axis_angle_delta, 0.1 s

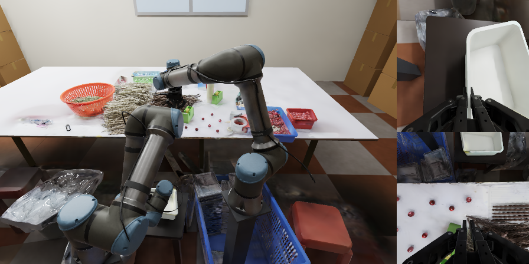R 660 -169 126, 0 0 -100, 34 94 0, 10. L 250 83 -251, 32 22 -92, 87 -46 19, 7. Camera -499 77 782, 78 -26 -57, -32 -95 0

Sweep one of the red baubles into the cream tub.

right position: 0.0 0.0 0.0; rotation: -0.87 -0.36 0.35 0.1; gripper: 1.0
left position: 0.0 0.0 0.8; rotation: 0.59 0.81 0.05 0.6; gripper: 0.0
